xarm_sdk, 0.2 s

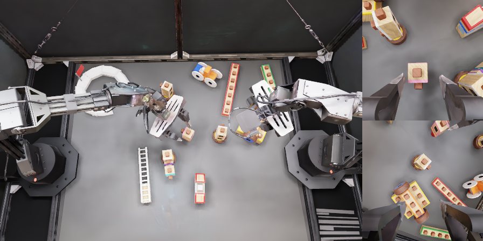R 98 -215 210, 9 25 -96, 86 47 20, 51. L 89 -7 89, -22 -44 -87, -85 52 -5, 51. Camera -146 0 925, 31 0 -95, -3 -100 -1
right.set_servo_cartesian([98.1, -215.5, 209.6, 168.1, -9.9, 120.6])
right.set_gripper_position(768)
left.set_servo_cartesian([89.3, -7.1, 89.0, -176.8, -29.7, -123.1])
left.set_gripper_position(769)

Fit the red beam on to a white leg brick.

right.set_servo_cartesian([125.9, -203.1, 203.5, 167.7, -8.0, 125.1])
right.set_gripper_position(778)
left.set_servo_cartesian([89.3, 3.0, 110.6, -174.5, -29.3, -127.2])
left.set_gripper_position(784)
